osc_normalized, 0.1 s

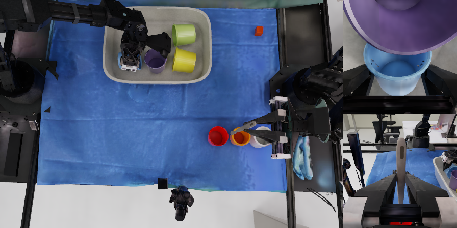R -157 -220 244, 1 100 0, 100 -1 0, 10. L 103 130 35, -17 27 -95, -98 0 18, 59. Camera -270 -28 896, 21 0 -98, 2 -100 0

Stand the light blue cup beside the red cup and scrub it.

[0.000, 0.000, 0.000, 0.000, 0.000, 0.000, 1.00, -0.002, 0.002, 0.097, 0.008, 0.003, -0.001, 0.47]
